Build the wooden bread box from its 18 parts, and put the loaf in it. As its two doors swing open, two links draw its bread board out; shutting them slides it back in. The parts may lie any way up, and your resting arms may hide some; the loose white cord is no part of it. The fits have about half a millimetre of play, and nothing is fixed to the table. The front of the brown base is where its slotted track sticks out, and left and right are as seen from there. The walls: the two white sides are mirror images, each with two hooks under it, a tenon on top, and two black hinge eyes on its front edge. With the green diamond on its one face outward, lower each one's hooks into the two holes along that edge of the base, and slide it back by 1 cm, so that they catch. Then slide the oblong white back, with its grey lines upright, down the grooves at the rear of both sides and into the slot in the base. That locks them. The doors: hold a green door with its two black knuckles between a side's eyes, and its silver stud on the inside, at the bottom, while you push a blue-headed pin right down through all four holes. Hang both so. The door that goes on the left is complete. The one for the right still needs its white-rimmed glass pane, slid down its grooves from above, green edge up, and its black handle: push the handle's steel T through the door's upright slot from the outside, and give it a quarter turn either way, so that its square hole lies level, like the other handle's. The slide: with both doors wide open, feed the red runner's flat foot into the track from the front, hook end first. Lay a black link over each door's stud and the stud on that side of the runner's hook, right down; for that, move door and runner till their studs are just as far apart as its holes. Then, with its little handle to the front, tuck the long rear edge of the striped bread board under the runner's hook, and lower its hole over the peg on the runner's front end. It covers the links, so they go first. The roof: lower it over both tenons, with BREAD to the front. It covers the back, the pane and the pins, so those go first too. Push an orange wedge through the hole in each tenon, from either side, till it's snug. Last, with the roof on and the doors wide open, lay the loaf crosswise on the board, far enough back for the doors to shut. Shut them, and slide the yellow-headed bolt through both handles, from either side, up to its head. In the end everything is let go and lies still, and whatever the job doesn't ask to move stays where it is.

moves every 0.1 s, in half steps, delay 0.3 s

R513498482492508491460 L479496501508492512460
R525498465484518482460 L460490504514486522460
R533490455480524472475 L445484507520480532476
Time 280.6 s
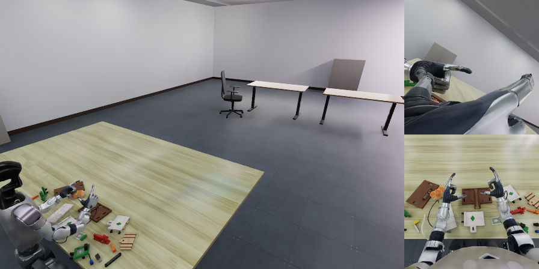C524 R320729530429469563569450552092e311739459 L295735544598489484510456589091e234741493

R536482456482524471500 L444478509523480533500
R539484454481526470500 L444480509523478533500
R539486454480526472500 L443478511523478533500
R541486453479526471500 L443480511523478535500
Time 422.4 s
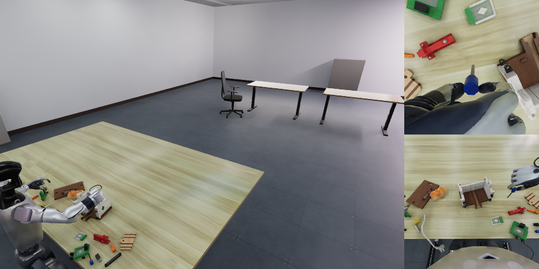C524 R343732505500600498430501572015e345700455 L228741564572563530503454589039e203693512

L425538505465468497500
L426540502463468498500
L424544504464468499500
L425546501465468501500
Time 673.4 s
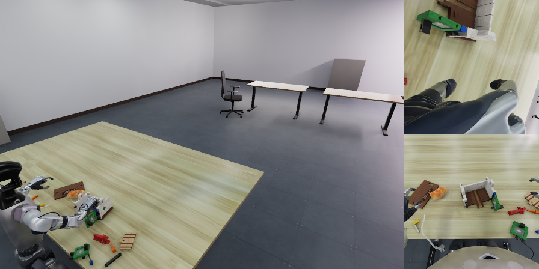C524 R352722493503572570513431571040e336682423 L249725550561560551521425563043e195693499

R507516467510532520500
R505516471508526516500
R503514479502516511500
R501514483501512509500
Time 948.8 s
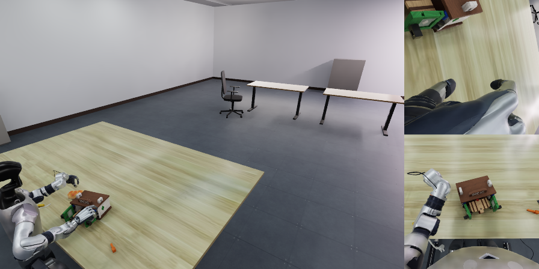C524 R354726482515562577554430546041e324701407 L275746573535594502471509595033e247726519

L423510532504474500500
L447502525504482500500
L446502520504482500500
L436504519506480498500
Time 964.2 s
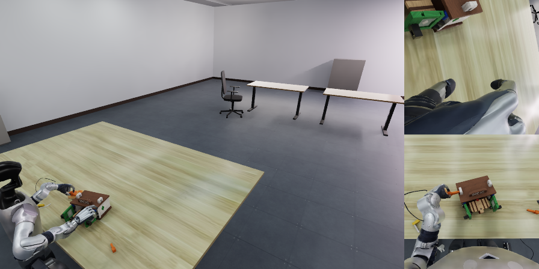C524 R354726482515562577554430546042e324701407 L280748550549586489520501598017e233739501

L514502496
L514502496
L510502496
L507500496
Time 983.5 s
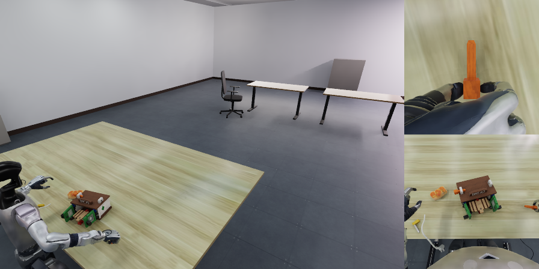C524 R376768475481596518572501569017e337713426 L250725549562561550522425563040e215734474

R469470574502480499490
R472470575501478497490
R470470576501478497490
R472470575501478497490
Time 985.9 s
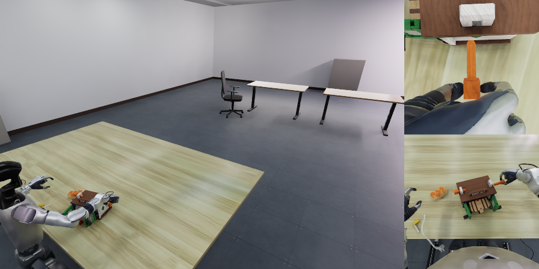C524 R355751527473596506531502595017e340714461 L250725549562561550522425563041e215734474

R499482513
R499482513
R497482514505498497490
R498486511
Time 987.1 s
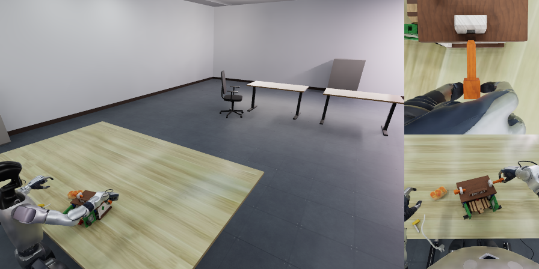C524 R354749530475596508529500596017e340713462 L250725549562561550522425563041e215734474

R494502502
R491504501
R488506500500502500490
R492506498
R494504499
hold
R499502498
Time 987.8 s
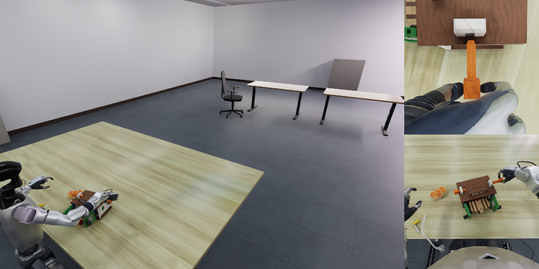C524 R353749530475596509530499595017e340714462 L250725549562561550522425563041e215734474

R498504497
R498504497
R497502499
hold
hold
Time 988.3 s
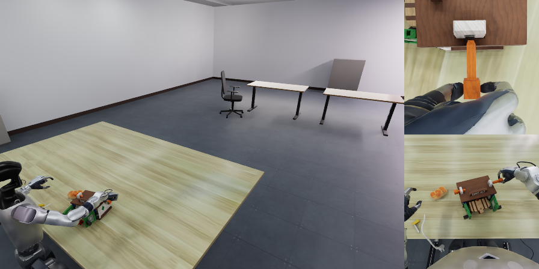C524 R353749530475596508530499595017e340714462 L250725549562561550522425563041e215734474

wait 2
R494500502500500500507
R488500503498502501500
R483500504
R483502504
R489502502
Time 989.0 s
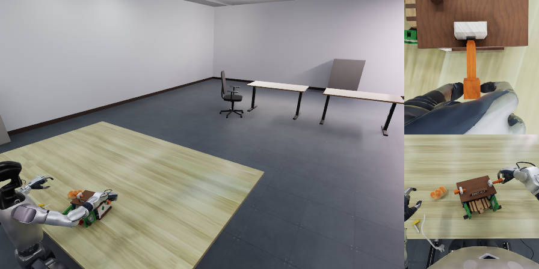C524 R352749530475596508530500595017e340714462 L250725549562561550522425563041e215734474

R489502502
R486502504
R488502503
R494502502
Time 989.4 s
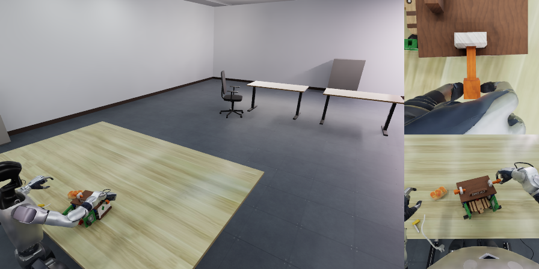C524 R350749531474596508531500595017e339715462 L250725549562561550522425563041e215734474

hold
hold
hold
R494502502
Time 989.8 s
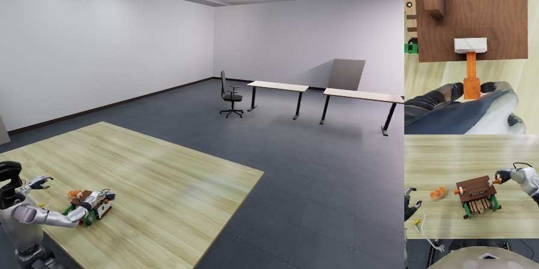C524 R349749531474596508531500595017e339716462 L250725549562561550522425563041e215734474

R489502502
R486502504
R486502504
R489502502
R494502502
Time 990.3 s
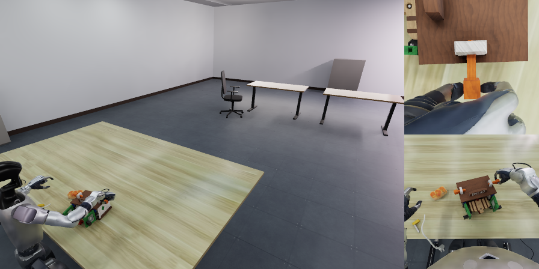C524 R348749531474596508531500595017e339716462 L250725549562561550522425563041e215734474

R494502502
R494502502
R494502502
R494502502
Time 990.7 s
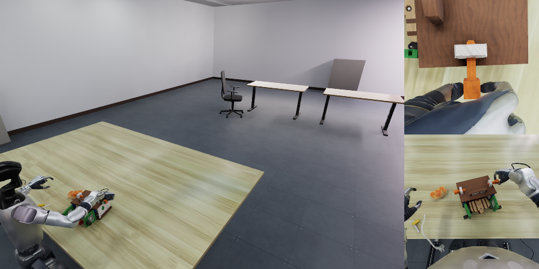C524 R347749531475596508532500595017e339716462 L250725549562561550522425563041e215734474

R496502500
R496502500
hold
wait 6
R503500498500500500516
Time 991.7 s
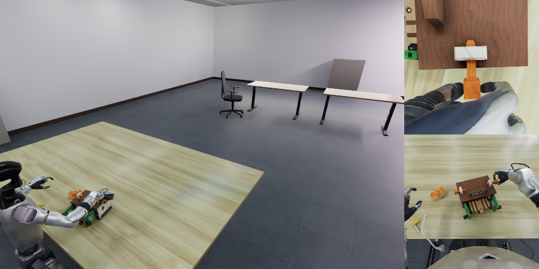C524 R346749532475596508531500595017e339716462 L250725549562561550522425563041e215734474

R506500498500500500516
R506500498500500500509
R509496499
R509494499
R509494499
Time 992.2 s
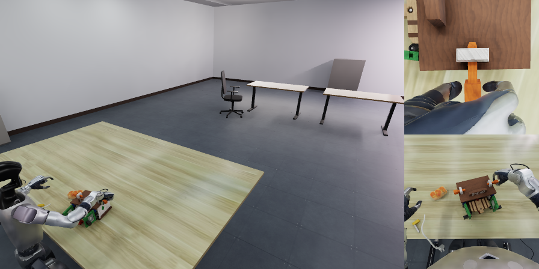C524 R346750532474596507530501596025e339717462 L250725549562561550522425563041e215734474

R509494499
R507494500
R506496501
R504496502
R504496502
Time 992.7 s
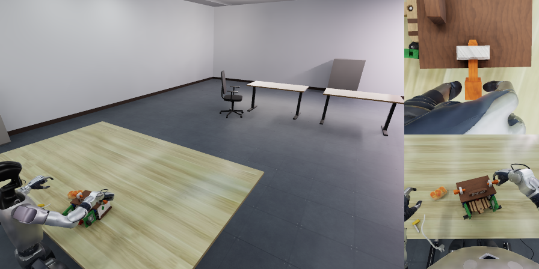C524 R346750531475596507530501595025e339716462 L250725549562561550522425563041e215734474

hold
hold
hold
hold
hold
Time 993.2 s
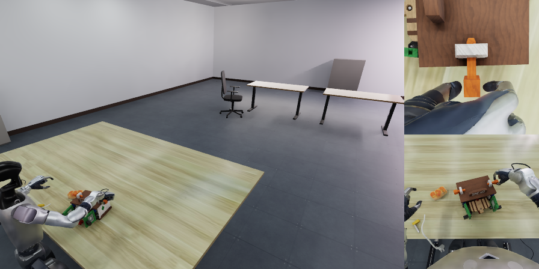C524 R347749531475596508530500595025e339716462 L250725549562561550522425563041e215734474

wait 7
R502480499
R503460498
R503446498502502503500
R502444499503502508500
R502462499506508520472
R502478499509514532472
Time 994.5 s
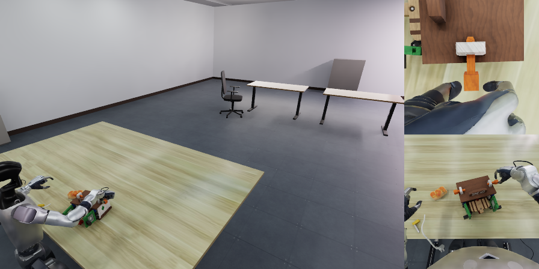C524 R348744531475596508531500595025e340714462 L250725549562561550522425563041e215734474

R502490499511518540492
R504496500513520542500
R504498500513518542500
R506498501513520542500
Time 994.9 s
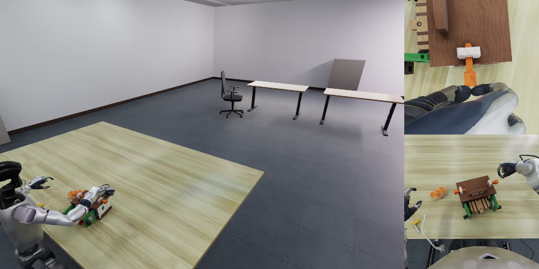C524 R349738531462591515538500593000e340713461 L250725549562561550522425563041e215734474

R504500500513518542500
R503500501513518542500
R504502500513518542500
R504504500513520542500
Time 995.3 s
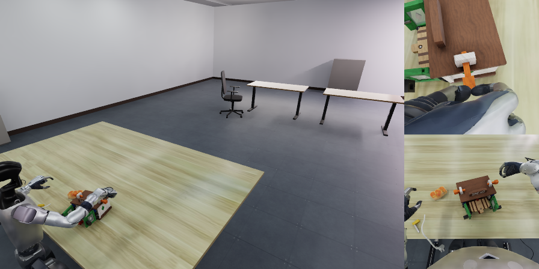C524 R349738532444578527548504588000e340716460 L250725549562561550522425563041e215734474

R504508500513520542500
R503510501513518542500
R503512501513518542500
R504514500513518542500
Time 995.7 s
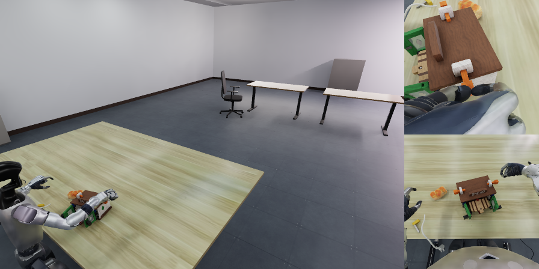C524 R350738532431560540556510582000e338718460 L250725549562561550522425563041e215734474

R504516500513518542500
R503518501513518542500
R503520501514518541500
R503522501514516541500
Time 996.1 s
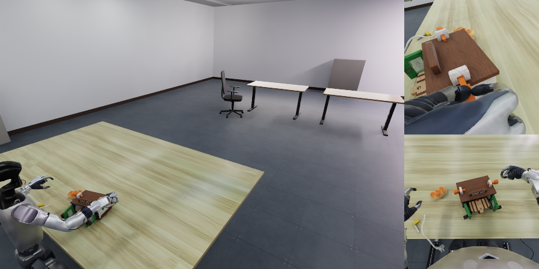C524 R351740532424541551561517577000e336721460 L250725549562561550522425563041e215734474

R503522501512516537500
R502520499510514534500
R501518497507510526500
R499518498507510526500
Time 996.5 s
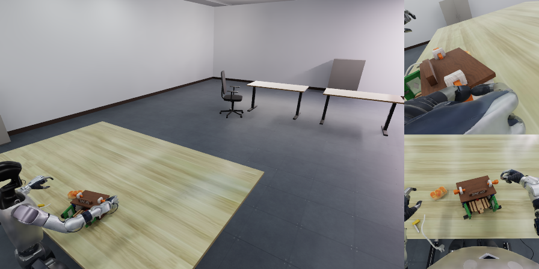C524 R352743533424515563565528571000e334725460 L250725549562561550522425563041e215734474

R497520499507510526500
R497520499508510528500
R497514499506506517500
R494508499503502508500
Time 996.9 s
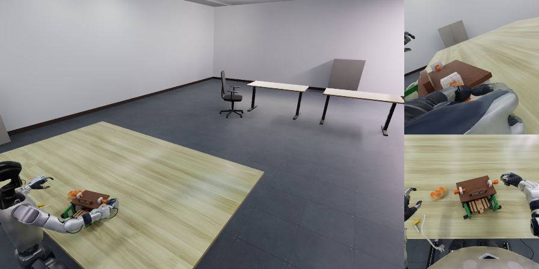C524 R353746533428500570565535567000e332726461 L250725549562561550522425563041e215734474

R493502500
R491502501
R491502501
R491504501
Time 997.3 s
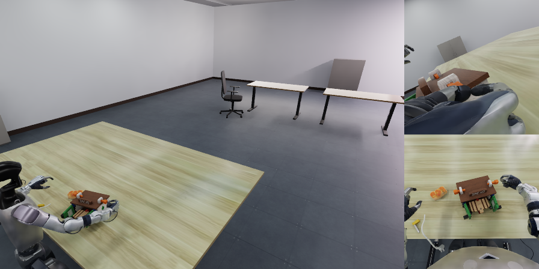C524 R354747532432493573565539565000e331727462 L250725549562561550522425563041e215734474

R491504501
R494502502
R497502499
hold
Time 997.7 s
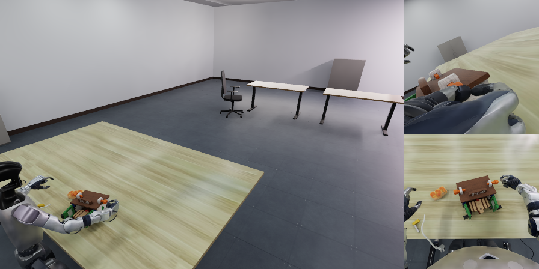C524 R353747532431492572565539566000e331727462 L250725549562561550522425563041e215734474

hold
R494500502
R486500504
R480500506
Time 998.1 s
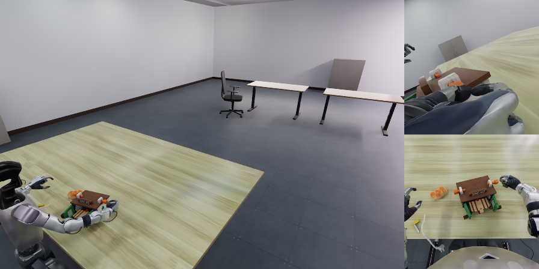C524 R353748532431493572565538566000e331727462 L250725549562561550522425563041e215734474

R481498507
R489496505
R489496505
R486498504
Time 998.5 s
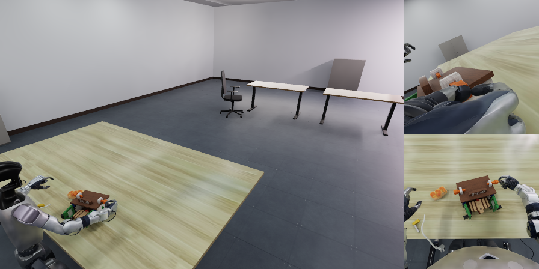C524 R350748533431493572564539566000e330729461 L250725549562561550522425563041e215734474

R488500503
R486500504
R484500505
R483500504
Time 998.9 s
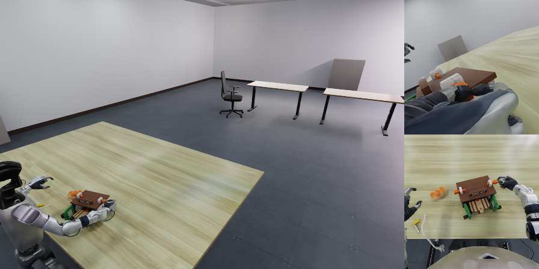C524 R349748534431493572565538566000e329730460 L250725549562561550522425563041e215734474

R486502504
R488502503
R489502502
R491502501
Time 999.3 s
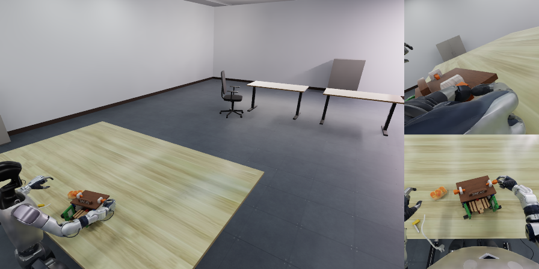C524 R348747534432493573566538565000e328731459 L250725549562561550522425563041e215734474

R491502501
R491502501
R492502503
R494502502
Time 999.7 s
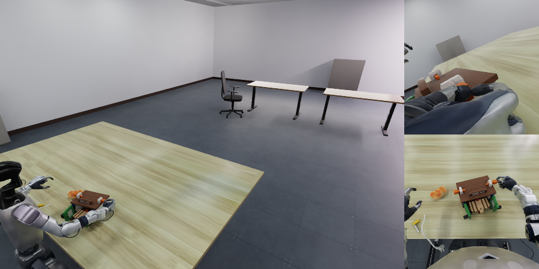C524 R347747534432493573566538565000e328730460 L250725549562561550522425563041e215734474

R494502502
R496502500
hold
R515502493
R532502484
R540502470500500496540
R551500458498506489540
R544484453499512472531
R528474454500514462510
R517466456500514452505
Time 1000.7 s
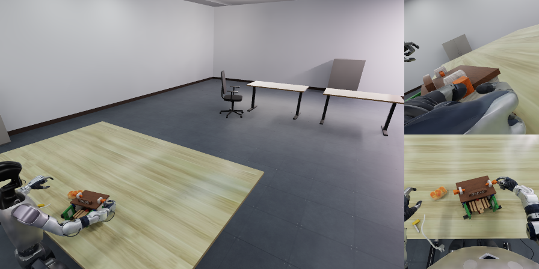C524 R349749531429493570562540567022e329730459 L250725549562561550522425563041e215734474

R516462459501514450500
R516462459500514448500
R518462458499514451500
R518462458499514451500
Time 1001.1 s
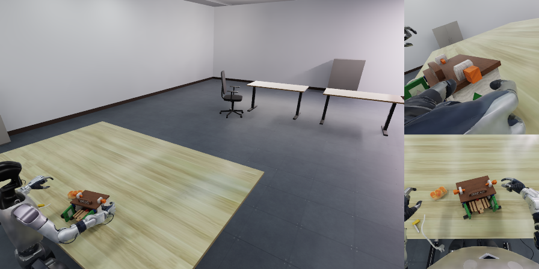C524 R351746522432509573572527564040e329732448 L250725549562561550522425563041e215734474

R520462454499514451500
R520462454500516448500
R520462454500516448500
R520462454502516447500
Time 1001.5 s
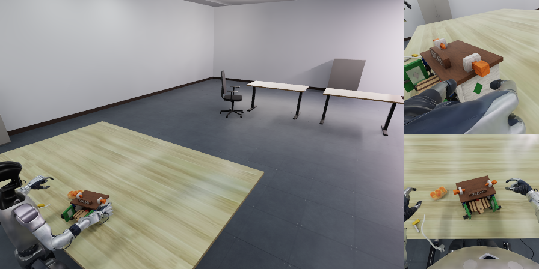C524 R351743516438525574578512561040e328732439 L250725549562561550522425563041e215734474

R522460453502514447500
R522460453502514447500
R520458454500514445500
R518458453500514445500
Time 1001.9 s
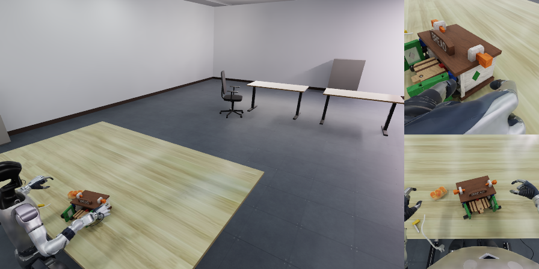C524 R351740507452543577582491557040e326729429 L250725549562561550522425563041e215734474

R518458453500512445500
R518458453500512445500
R516456454500512445500
R516456454500512445500
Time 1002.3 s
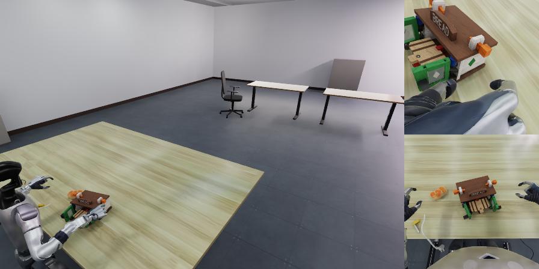C524 R351737500466553577580473553040e324727422 L250725549562561550522425563041e215734474

R516456454500510445500
R512458456502508447500
R511462462500508452500
R509466470502506458500
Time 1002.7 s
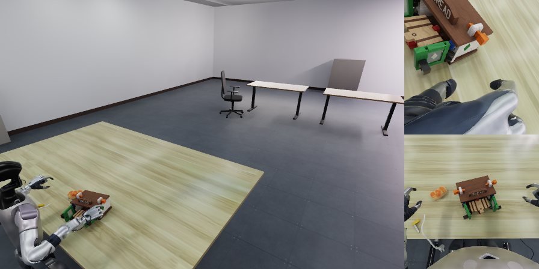C524 R353733492487562577573453550040e320723414 L250725549562561550522425563041e215734474

R509472480502504470500e485496488
R508476483501504476500e486498490
R508478483499504477500
R506480480498504475500
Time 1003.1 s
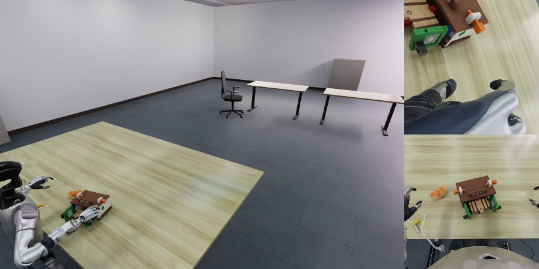C524 R353730487501563577565441548040e316720410 L250725549562561550522425563041e215734474

R508480479500504474500
R506478480500504474500
R505480482499502477500
R505482490500502481500
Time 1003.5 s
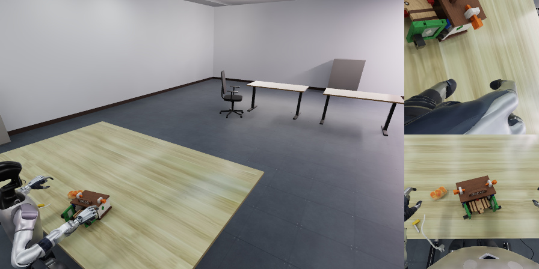C524 R354728484508563577560435547040e314720409 L250725549562561550522425563041e215734474

R505486492501500487500
R506488494501502490500
R506490494499502491500
R506490494499502491500
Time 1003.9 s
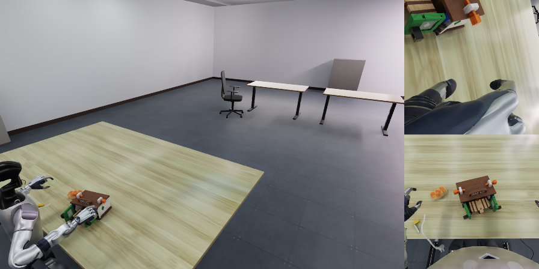C524 R354727483513563577556431547040e313719408 L250725549562561550522425563041e215734474

R506490494499500491500
R504490495500500493500
R503494498
hold
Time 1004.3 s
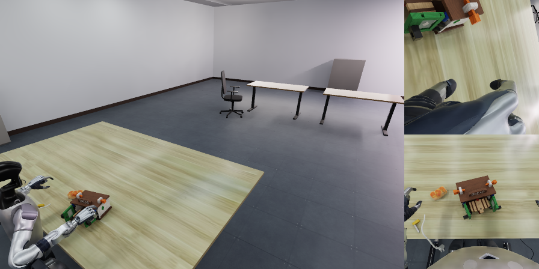C524 R354726483514563577555431546040e313719407 L250725549562561550522425563041e215734474

hold
hold
hold
hold
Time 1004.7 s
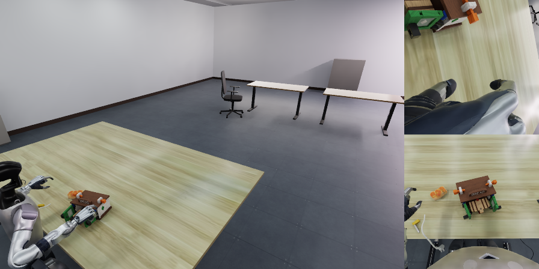C524 R354725482516562577553429546040e313719407 L250725549562561550522425563041e215734475

hold
L507518515489492509531
L517536530479484516531
L523548540471476521516
L524554542469476522500
L521556541467474523500
L521558541466476524500
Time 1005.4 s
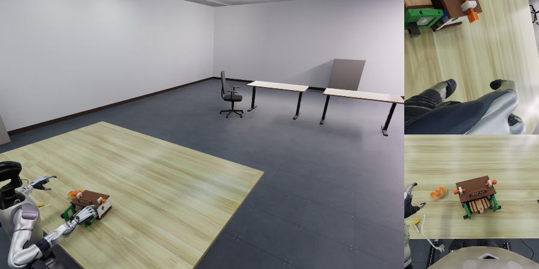C524 R355725482516562577553429546040e313719407 L252729552556567548522432570070e218736477

L520562542466474524500
L521560541466476524500
L521562541466476524500
L523560540466476524500
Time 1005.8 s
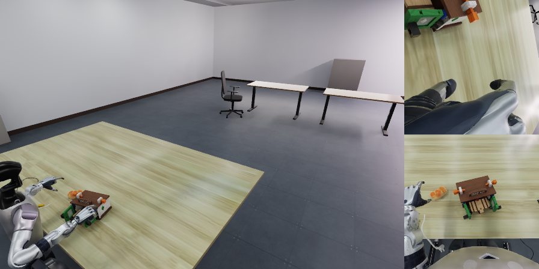C524 R355725482516562577553429546040e313719407 L257738561539583539519451585071e227740487

L523560540467476526500
L523558540467476526500
L522554538470478524500
L520546532474482522500
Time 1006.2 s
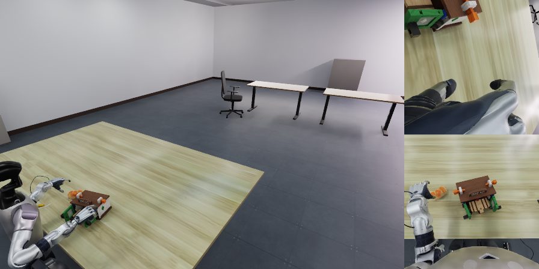C524 R355725482516562577553429546040e313719407 L260747567525593528512469594071e235740495

L516538525479486518500e524476549
L512522516487492513500e507482536
L513516513491494508500
L522512512492494505500
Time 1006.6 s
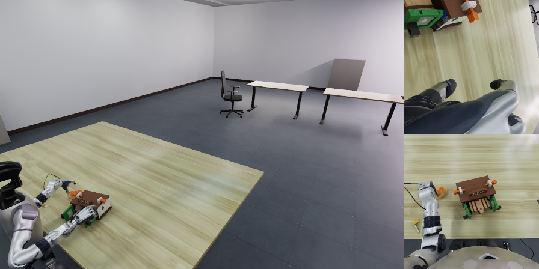C524 R355725482516562577553429546040e313719407 L263757574509599511501489599071e244737505

L520508516492494505500
L517506515494496509500
L514504515495498508500e508480528
L514502515497498507500e507478529
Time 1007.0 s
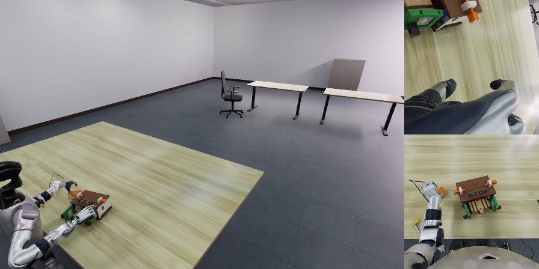C524 R355725482516562577553429546040e313719407 L264760576505600505497495600071e245735510

L516502514496498505500
L518502510
L514494510
L513490509
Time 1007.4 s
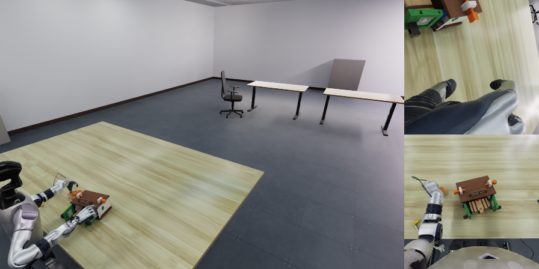C524 R355725482516562577553429546040e313719407 L265763578500600499494501600071e247732514

L513486509
L513484509
L514484507
L513484509
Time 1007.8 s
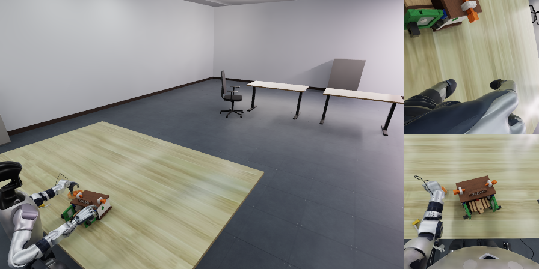C524 R355725482516562577553429546040e313719407 L265764578499600497493502600071e248730515

L509488506
L505492504
L504496502
L501496502
